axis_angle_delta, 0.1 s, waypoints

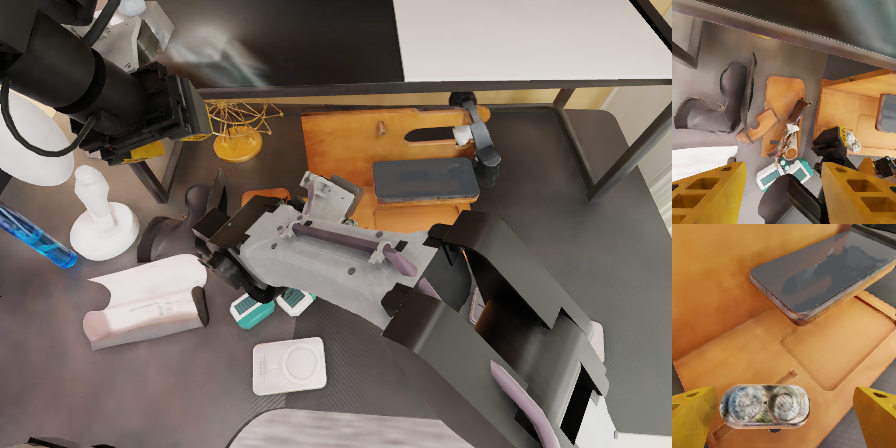R 353 19 75, 71 -50 -49, -55 -83 4, 85. L 351 213 251, 42 -13 -90, 24 -94 24, 47. Camera 61 2 552, 52 6 -85, 7 -100 -3

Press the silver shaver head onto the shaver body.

right position: -0.8 1.3 1.5; rotation: 0.88 -0.48 -0.01 2.8; gripper: 8.6
left position: 0.0 0.0 0.1; rotation: 0.06 0.40 0.91 0.8; gripper: 4.8
